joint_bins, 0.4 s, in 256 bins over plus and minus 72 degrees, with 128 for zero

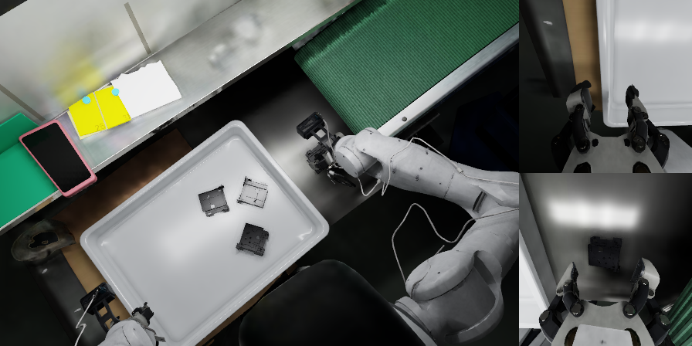R joints -73 -25 56 -106 -26 26 56, 380 -349 55, 33 3 -94, 8 -100 0, 101. L joints 87 -37 -71 -125 43 41 -77, 315 296 115, 26 1 -97, 6 -100 0, 58. Camera 204 3 1305, 19 -13 -97, -58 -81 0

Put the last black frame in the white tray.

128 123 126 132 125 131 125 218 128 128 128 128 128 128 128 126
